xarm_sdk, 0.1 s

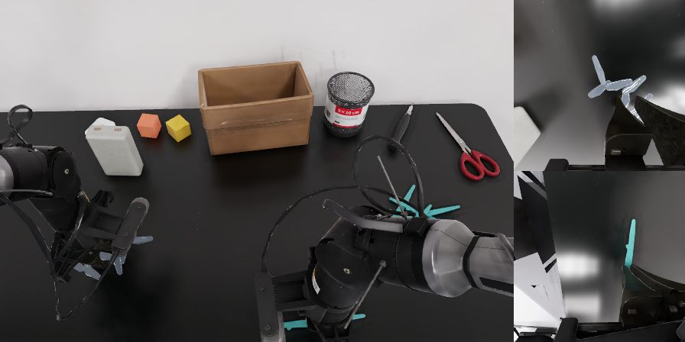R 187 -52 37, -1 4 -100, 99 10 -1, 6. L 298 281 15, -1 0 -100, -97 23 1, 26. Camera 22 29 593, 61 0 -79, -1 -100 -1
right.set_servo_cartesian([186.6, -52.3, 37.4, -179.5, -2.6, 95.9])
right.set_gripper_position(51)
left.set_servo_cartesian([298.5, 281.2, 14.7, 179.6, -0.4, -103.2])
left.set_gripper_position(220)

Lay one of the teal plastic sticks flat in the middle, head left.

right.set_servo_cartesian([178.1, -32.0, 18.7, -179.6, -3.5, 92.8])
right.set_gripper_position(0)
left.set_servo_cartesian([300.2, 281.2, 8.9, 180.7, -0.1, -103.2])
left.set_gripper_position(207)
